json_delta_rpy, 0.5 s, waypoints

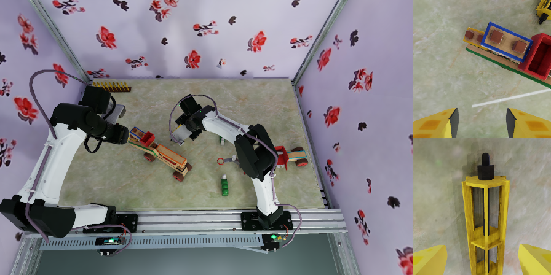R 388 22 71, 31 36 -88, 57 67 47, 60. L 261 251 229, 29 -7 -95, -20 -98 1, 40. Camera -121 -44 912, 48 -3 -88, -2 -100 2

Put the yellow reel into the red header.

{"right": {"position": {"x": 0.3, "y": 7.3, "z": 3.9}, "rotation": {"roll": 1.3, "pitch": -0.5, "yaw": 0.5}}, "left": {"position": {"x": 0.0, "y": -0.2, "z": 0.0}}}
